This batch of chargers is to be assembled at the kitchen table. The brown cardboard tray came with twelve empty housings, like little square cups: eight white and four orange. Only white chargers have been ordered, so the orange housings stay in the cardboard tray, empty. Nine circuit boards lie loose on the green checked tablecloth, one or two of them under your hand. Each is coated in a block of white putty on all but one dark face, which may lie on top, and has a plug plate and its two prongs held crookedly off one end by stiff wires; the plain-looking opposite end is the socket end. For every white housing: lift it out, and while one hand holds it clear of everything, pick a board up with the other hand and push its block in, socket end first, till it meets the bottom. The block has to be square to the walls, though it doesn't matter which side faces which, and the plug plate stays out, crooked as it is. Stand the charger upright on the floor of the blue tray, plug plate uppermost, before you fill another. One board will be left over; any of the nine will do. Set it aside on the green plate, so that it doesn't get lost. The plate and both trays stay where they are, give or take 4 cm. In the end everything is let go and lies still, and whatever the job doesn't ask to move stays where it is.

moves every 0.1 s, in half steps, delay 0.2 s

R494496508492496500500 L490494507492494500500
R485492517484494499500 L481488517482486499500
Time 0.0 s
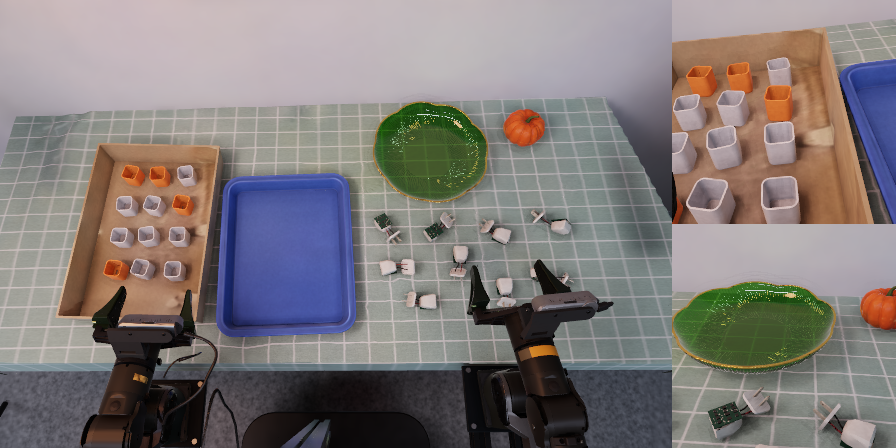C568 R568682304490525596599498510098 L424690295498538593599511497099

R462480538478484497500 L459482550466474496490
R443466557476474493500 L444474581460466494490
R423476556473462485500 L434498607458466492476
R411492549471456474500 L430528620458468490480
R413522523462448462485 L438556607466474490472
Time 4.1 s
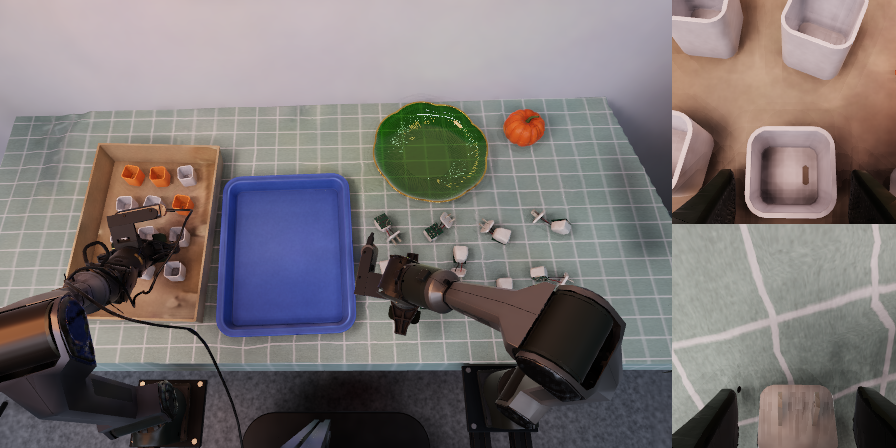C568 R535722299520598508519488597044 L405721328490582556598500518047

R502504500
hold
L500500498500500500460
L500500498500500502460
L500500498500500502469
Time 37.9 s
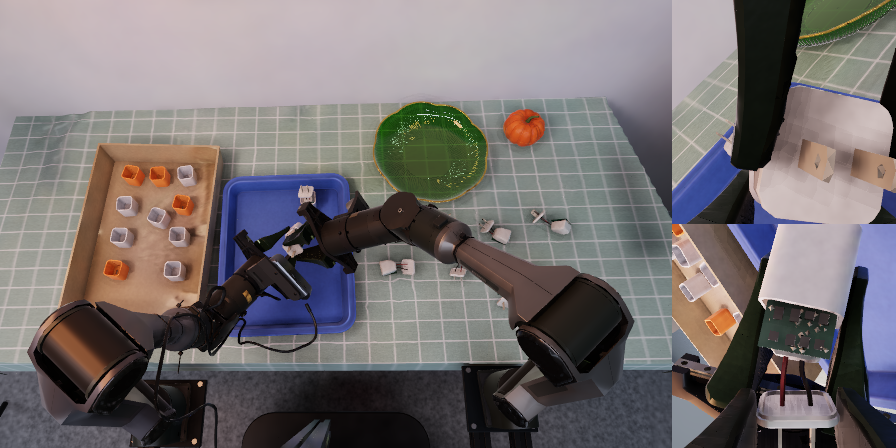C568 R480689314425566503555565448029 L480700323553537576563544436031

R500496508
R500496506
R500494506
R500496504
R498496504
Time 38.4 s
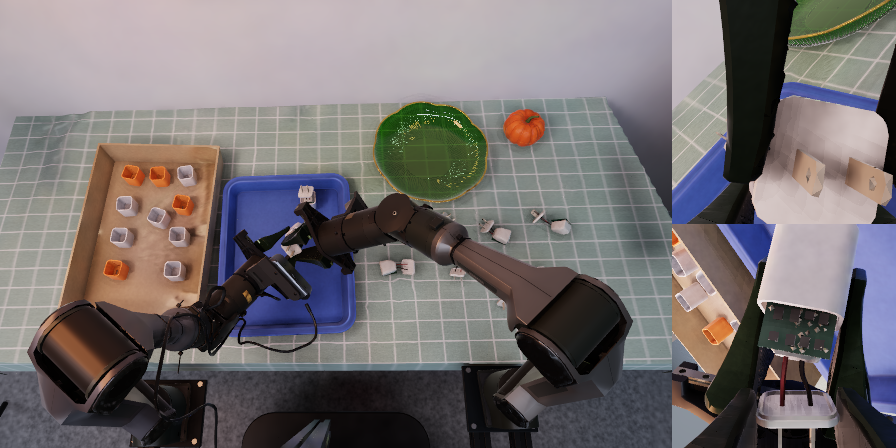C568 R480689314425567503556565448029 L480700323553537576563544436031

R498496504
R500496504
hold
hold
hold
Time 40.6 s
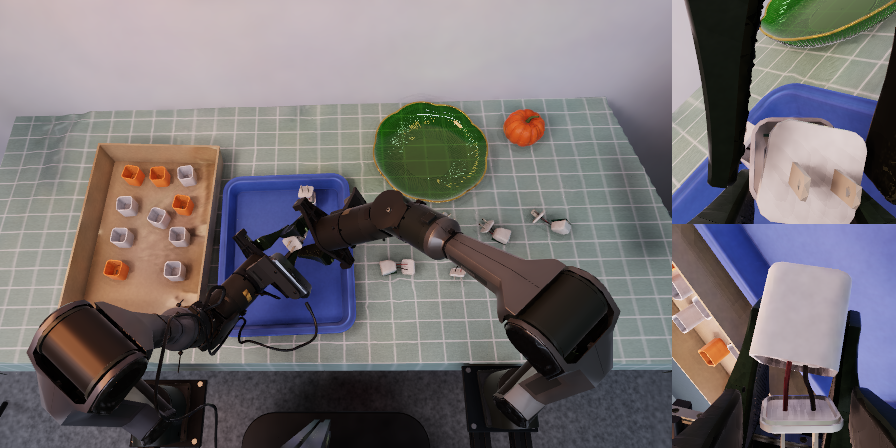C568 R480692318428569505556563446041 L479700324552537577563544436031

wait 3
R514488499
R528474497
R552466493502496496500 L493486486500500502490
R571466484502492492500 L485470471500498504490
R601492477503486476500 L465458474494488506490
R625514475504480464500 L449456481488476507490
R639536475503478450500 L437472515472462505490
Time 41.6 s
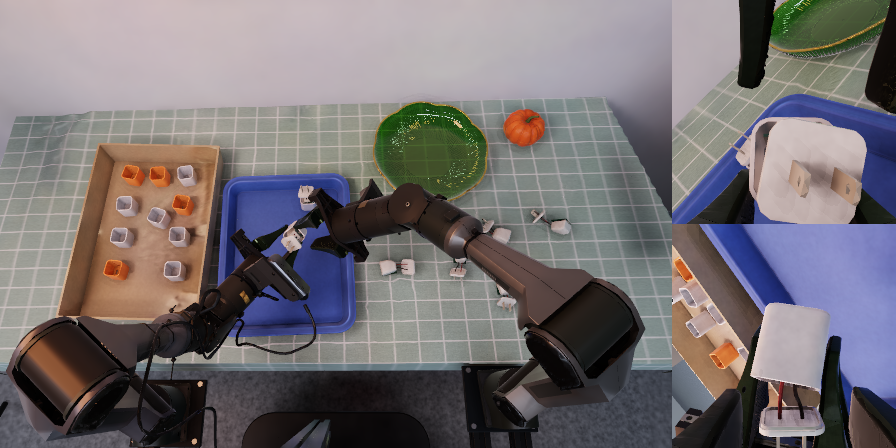C568 R492687319431572508560562449041 L477693321550536579565545439031

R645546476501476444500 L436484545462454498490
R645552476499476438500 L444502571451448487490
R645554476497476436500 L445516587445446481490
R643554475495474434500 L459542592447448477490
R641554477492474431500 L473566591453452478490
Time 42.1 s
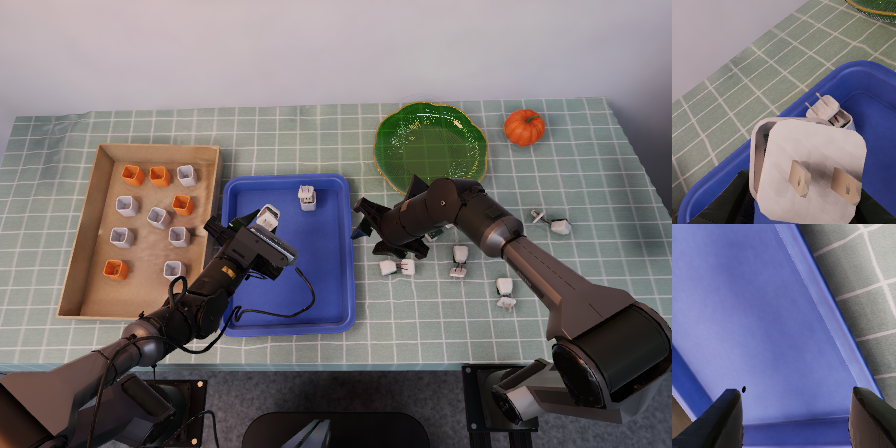C568 R520695317463593501585535461041 L465689334525556579585526455031

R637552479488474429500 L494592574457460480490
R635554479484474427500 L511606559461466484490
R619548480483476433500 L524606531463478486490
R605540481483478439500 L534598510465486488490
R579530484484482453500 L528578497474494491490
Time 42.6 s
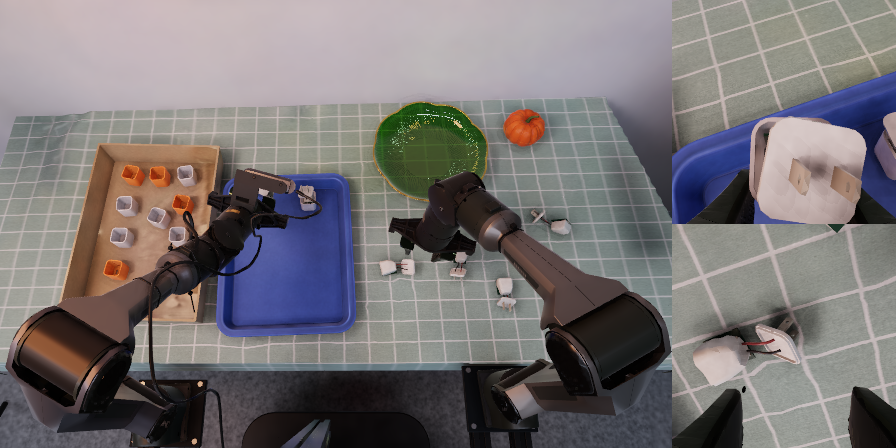C568 R545705316507599493597491476041 L465707347513574566597506475031

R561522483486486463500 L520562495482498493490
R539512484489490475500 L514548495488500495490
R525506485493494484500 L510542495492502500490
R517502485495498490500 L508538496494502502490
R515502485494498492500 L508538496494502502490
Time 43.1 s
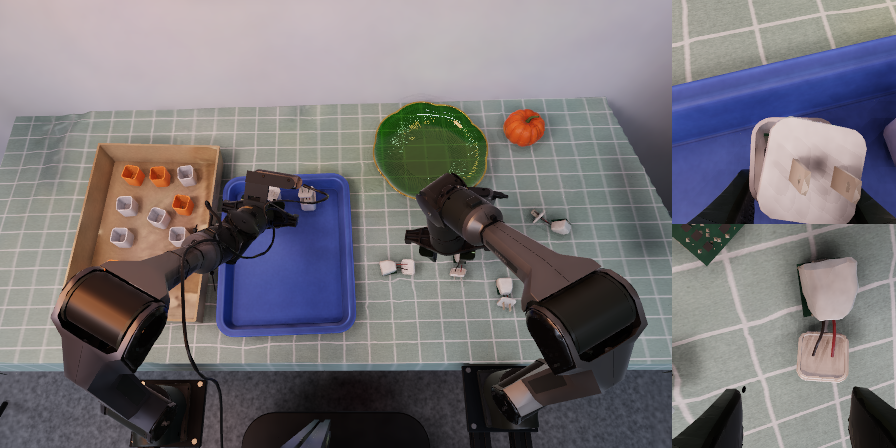C568 R553708316524596490595474484041 L466717347513580559598501478031

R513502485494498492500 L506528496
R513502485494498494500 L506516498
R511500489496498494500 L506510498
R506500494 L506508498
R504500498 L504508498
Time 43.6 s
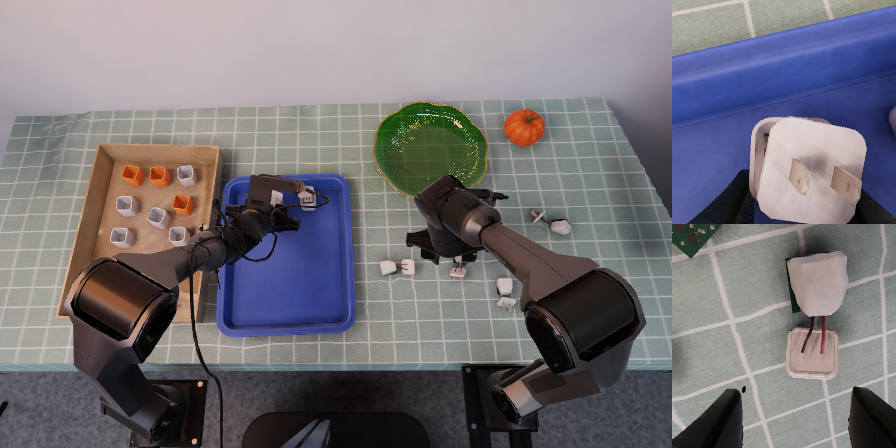C568 R554708314527596488595471485041 L467720346513581557597501478031

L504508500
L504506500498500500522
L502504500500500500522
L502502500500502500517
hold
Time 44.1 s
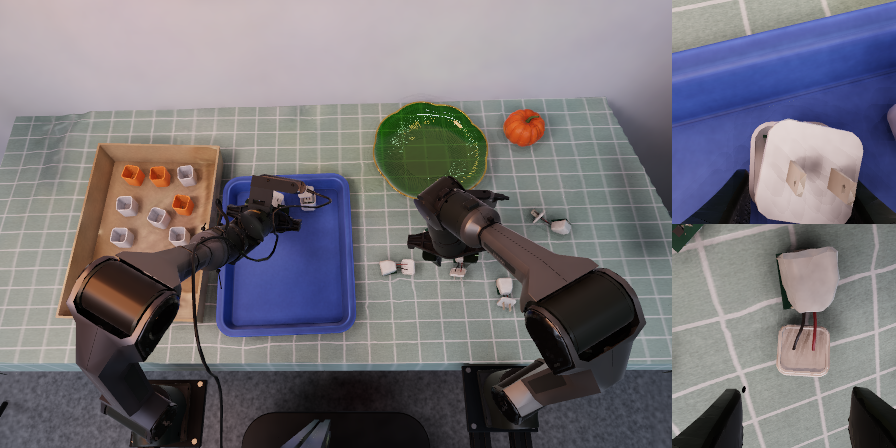C568 R554708314528595488594471485041 L467721347513581557597501477050

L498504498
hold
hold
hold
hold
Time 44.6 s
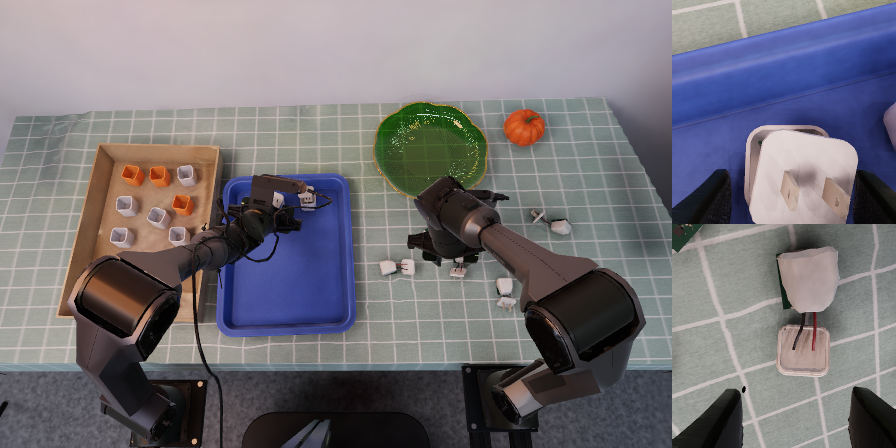C568 R554708314528595488594471485041 L468721347513581557597501477051

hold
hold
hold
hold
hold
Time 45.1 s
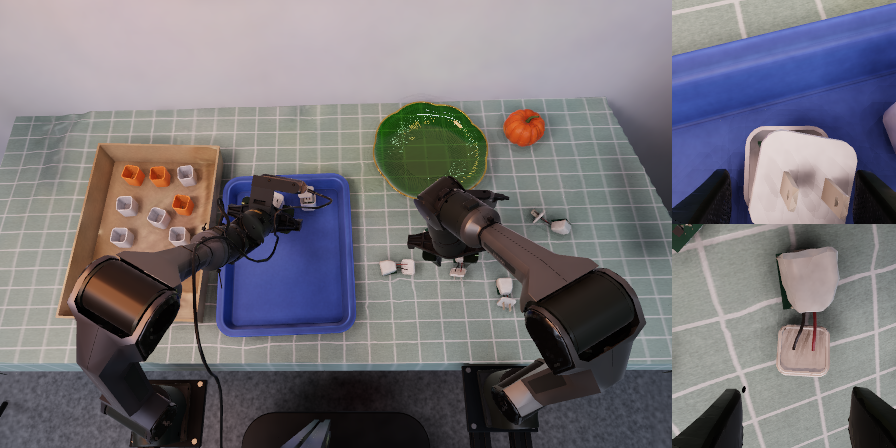C568 R554708314528595488594471485041 L468721346513581557597501477051

hold
L497486486
L495470476502500498500
L490450469506502498500
L488434469510500497500
L457428474518498499500
L427430478522496503500
L395440486524490503500
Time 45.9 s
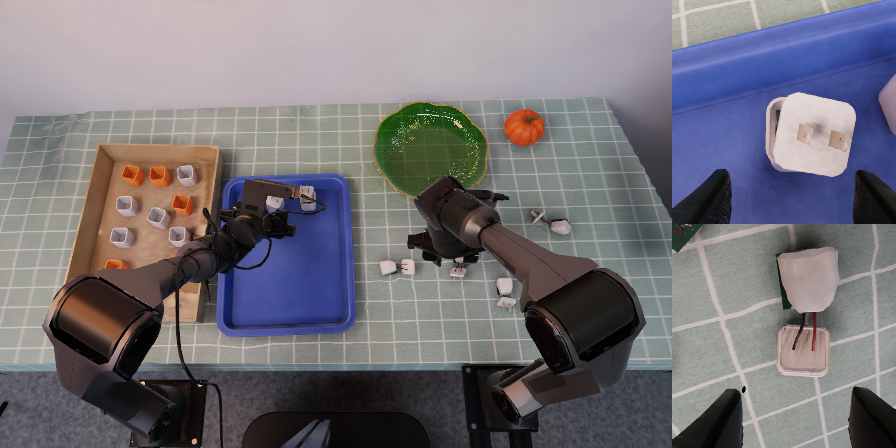C568 R554708314528595488594471485041 L464713341514579559597501476051

L372446497524486505500
L368456503522482503500
L368464505520482501500
L370470505518480499500
L374474505514480497500
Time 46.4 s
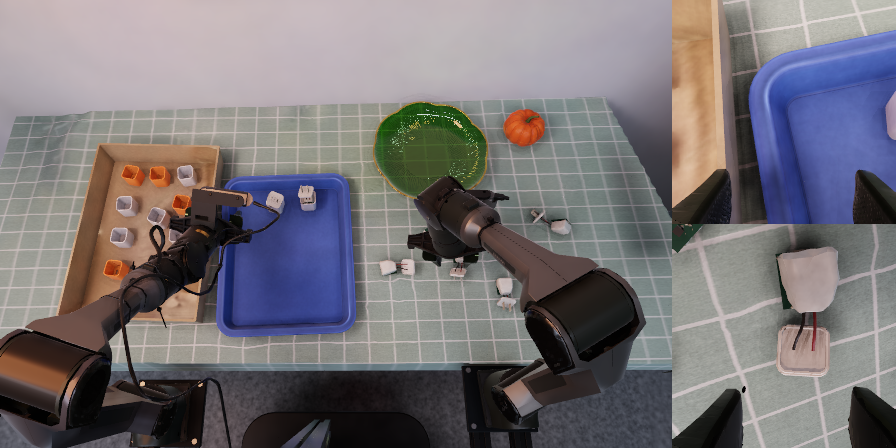C568 R554708314528595488594471485041 L436706338504572569599507488051

L375478508510480495500
L377482508506480492500
L379488508500484492495
L381494512496486492495
L393500512492490494500
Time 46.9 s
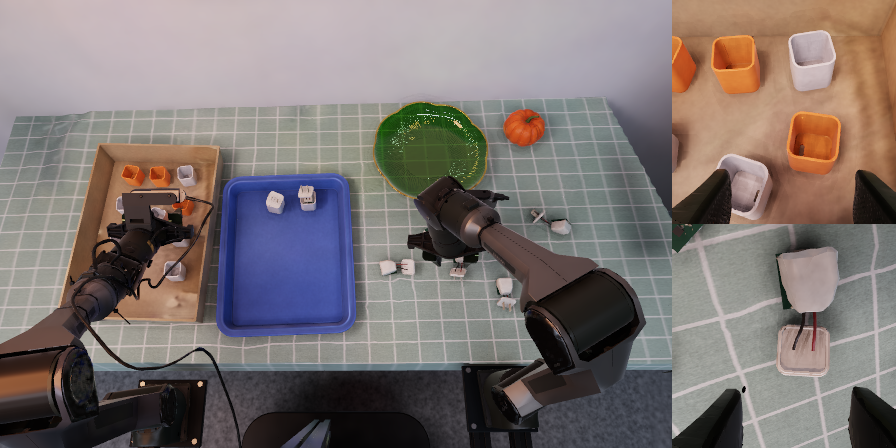C568 R554708314528595488594471485041 L411705337495571570600504503049

L403508511488492495500
L431514510488496497500
L451516509490498497500
L476508509
L489500509
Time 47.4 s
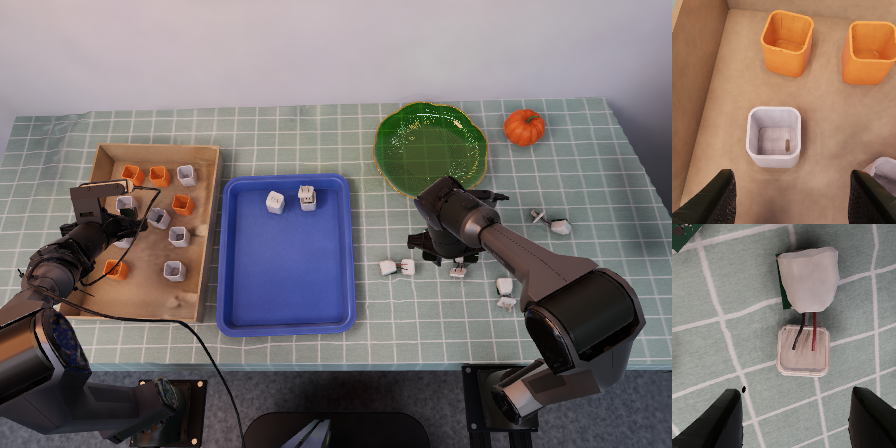C568 R554708314528595488594471485041 L392709338492578562600503509047

L495492510
L497490510
L497490510
L497490510
L498492508
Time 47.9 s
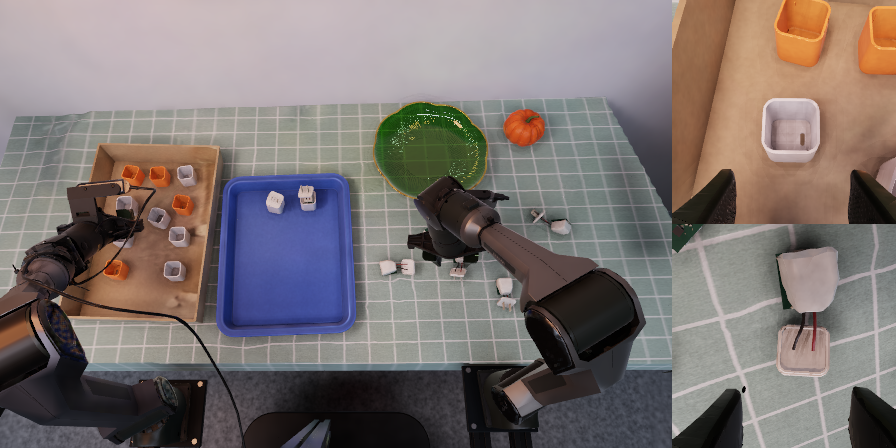C568 R554708314528595488594471485041 L392709338493579561600502509047

L498494506
hold
hold
hold
hold
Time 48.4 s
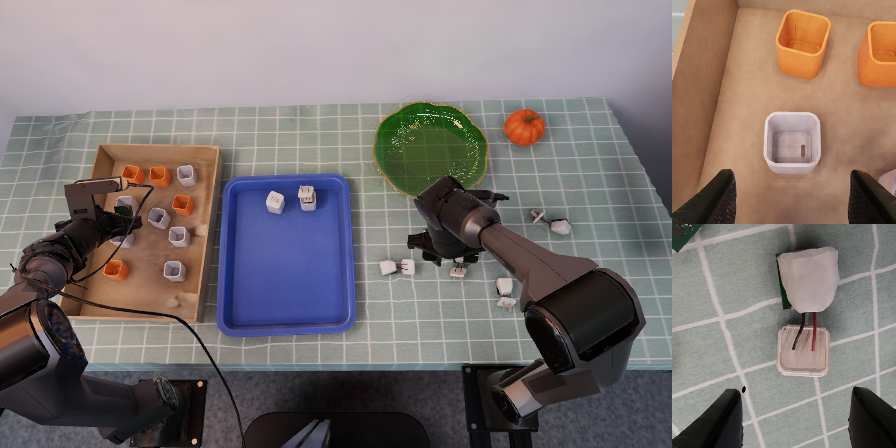C568 R554709314528595487594470485041 L391708339493578563600502509047

R504510498492506498500 L498516506498500504500
R510520497486510495500 L497530514493500510500
R514534493482512491500 L495546522491500512500
R516540491480512491500 L495552524489500511500
R515540491486510495500 L495546520492500508500
R512534493494508498500 L495536516494500504500
R508528494 L497530512
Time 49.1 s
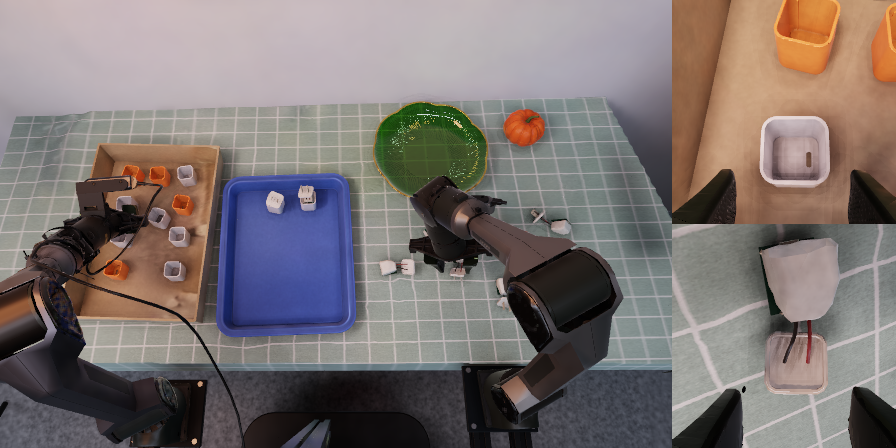C568 R558716312533591476592463485041 L390717342490580559599506508047

R506528494 L499528512
R504520498 L502518508
R502510502 L504508506
R502504504 L506500504
R502502504 L506500502
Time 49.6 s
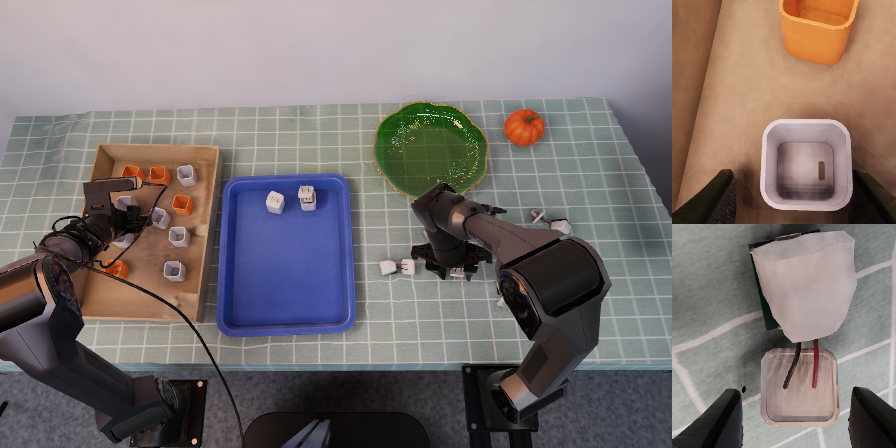C568 R559721310533591474591463484041 L389722344489581558599506509047

L506500502
L506500502
L504500500
hold
L500500498498500500460
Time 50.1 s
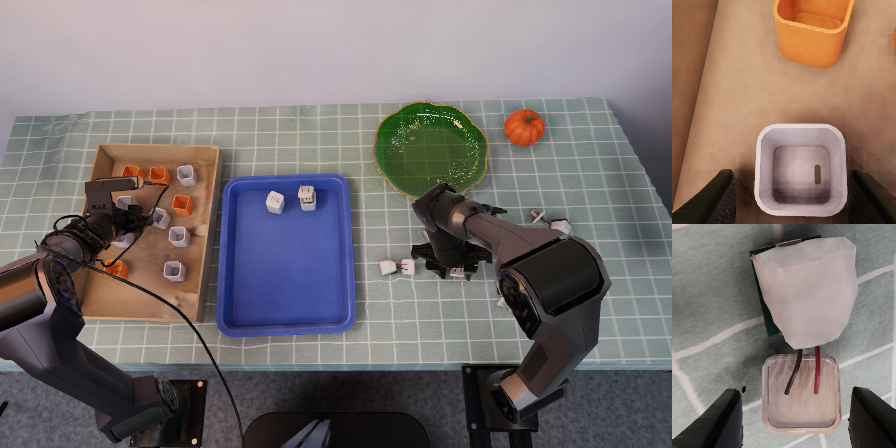C568 R559721311532591475591463483041 L390721345490581558599507508047

L500500498498500500460
L500500500498500500469
L498500500498500502469
L498500500500500502469
hold
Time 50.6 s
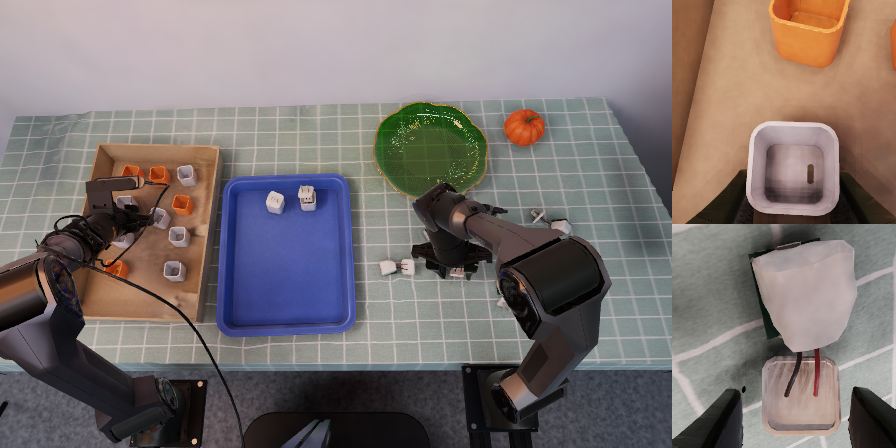C568 R559721311532591475591463483041 L390722345490581557599507508031

hold
hold
hold
R500500500498500500460 L500486498
R500500500498500500460 L500472498502498500490
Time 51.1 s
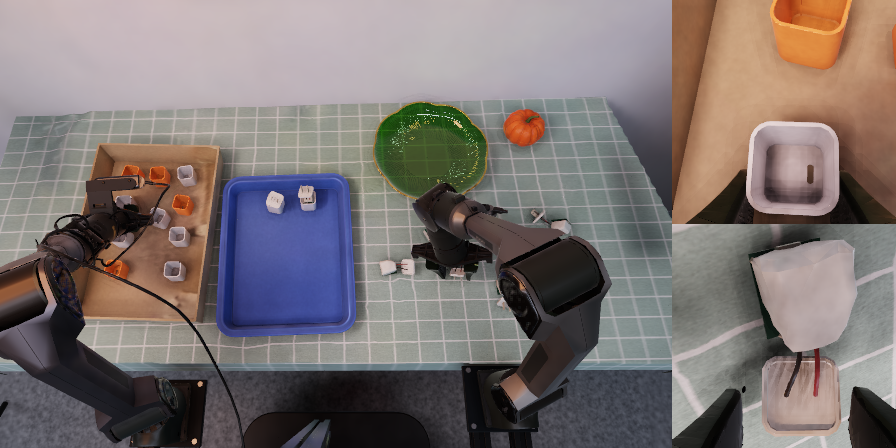C568 R559721311532591475591463483035 L390721345489581557599507508031

R500500500500498502471 L504458498504498500490
R500498500500498502471 L506446500508500502490
R498498500500500502471 L536438494514500493490
R500500500 L565434485521502487490
R498480500 L605438475523504475490
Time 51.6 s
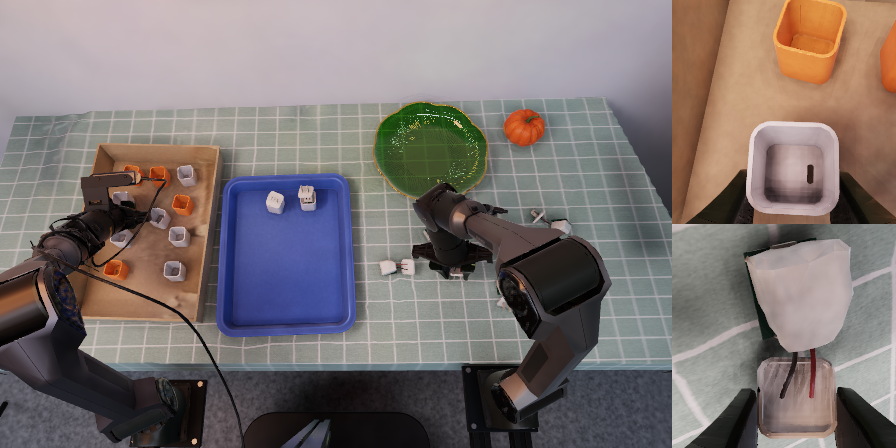C568 R559721311532591474591463483029 L393713344490578561599506510031

R498458500504500502490 L636442473528506467490
R482434505513512515490 L650448470528510461490
R463416510523522527490 L652454470528512461490
R439410515526538541490 L650458470526516463490
R421410518525548551490 L650462470526518465490
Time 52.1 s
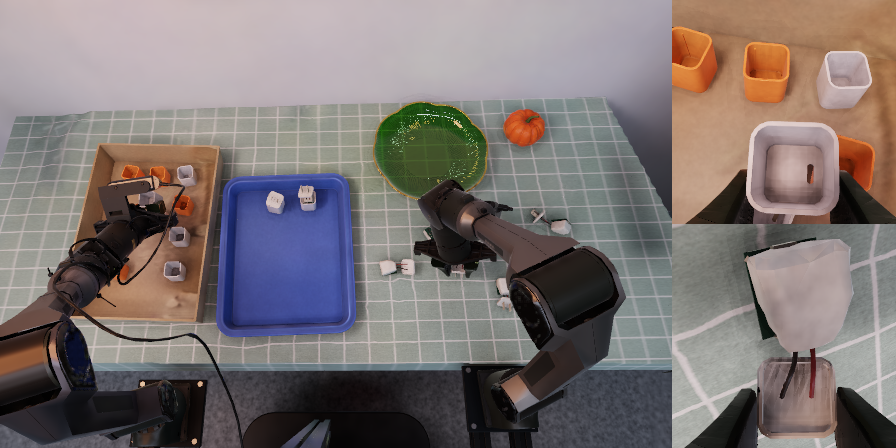C568 R557713312525595479593470477029 L417704339506569572599485506031

R409414519519554557490 L652464470524520465490
R403418521515556559490 L652466468524522467490
R397420523507556560490 L652468468522522469490
R392420526503556562490 L652470466519524473490
R388422530495556564490 L650472466519522477490
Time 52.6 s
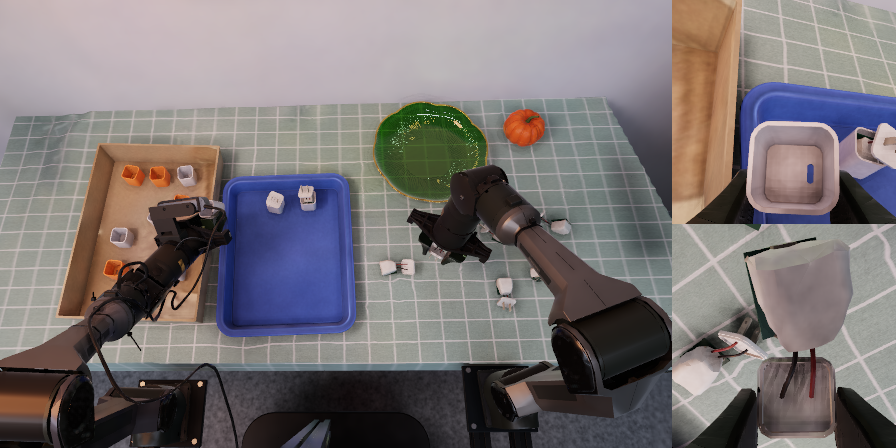C568 R538697316479597490579511439029 L452698332535553577591462486031

R386422532491554564490 L650478466517522479490
R384422532485552563490 L648490466517518483490
R384424532481548565490 L646492468517516487490
R382426532473546563490 L631490477519510489490
R382430532467544562490 L617490484518504491490
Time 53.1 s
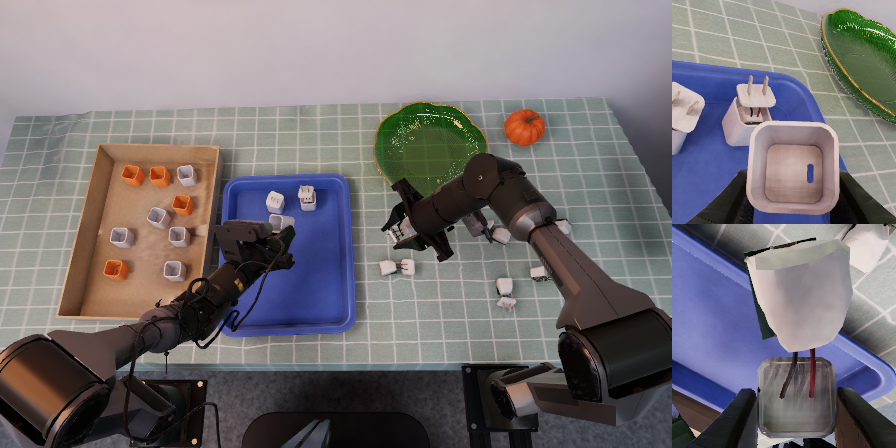C568 R519685320442581495546528416029 L482697324552542574583454469031

R382432530461542560490 L583498490514500493490
R381434524459538560490 L556506495512498495490
R391444518459534554490 L528502501510498497490
R401452513461528548490 L514494505508498496490
R428472500468520536490 L506490506506498496490
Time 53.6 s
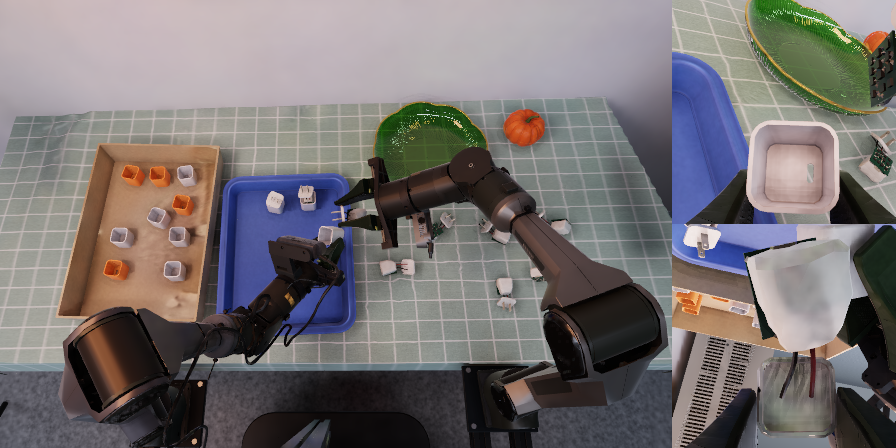C568 R494674326413549500507513401029 L499699321555536575581453463031

R448490489475514527490 L504488504506500498490
R473508479485508515490 L504490504506500498490
R487518473494504508490 L504490504506500498490
R495512480 L502490504
R495500488 L502494502
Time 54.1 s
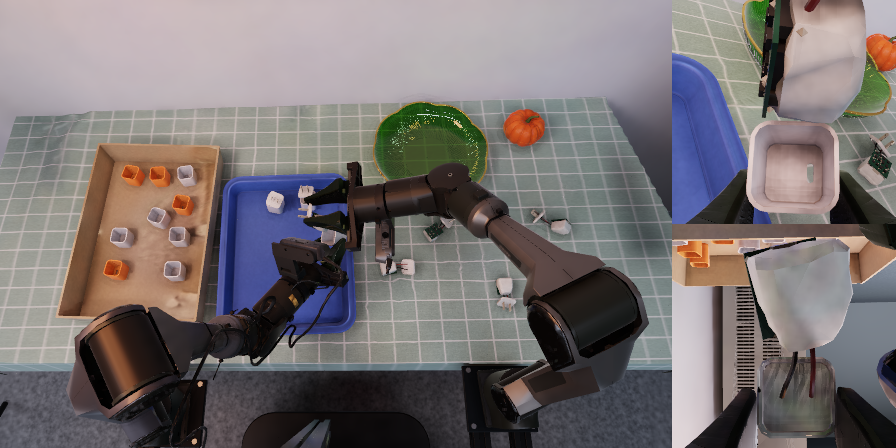C568 R487676323407538502497499400029 L500698321555534576580454463031

R492488496
R492486496
R492486496
R494488496
R496490498
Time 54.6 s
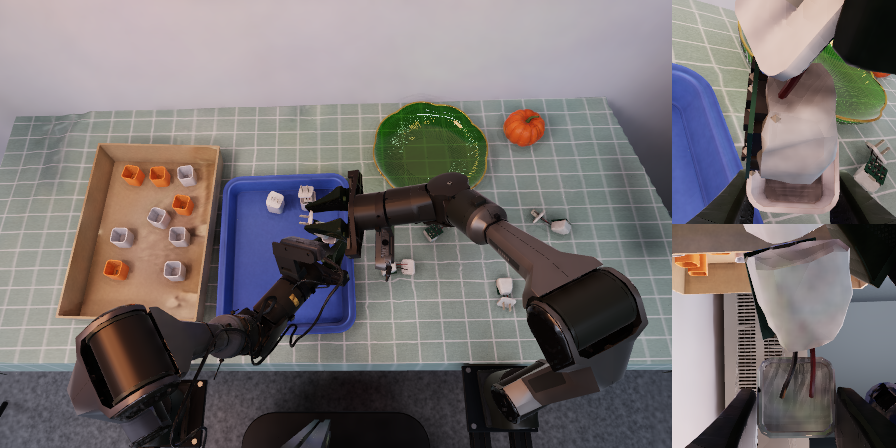C568 R487676322407537502497498400029 L500698322555533577580454462031

R498492498
R500496500
hold
hold
hold
